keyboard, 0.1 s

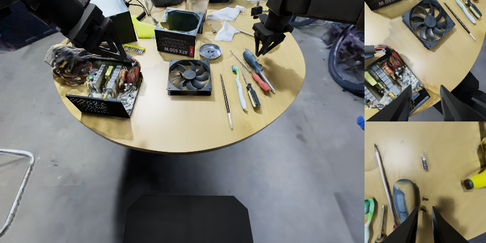R 272 369 487, 0 100 0, 94 0 35, 20. L -144 229 303, 45 88 17, 69 -23 -69, 39. Base. Camera 407, 0 87 50, 100 0 0

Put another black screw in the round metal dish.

R> d1
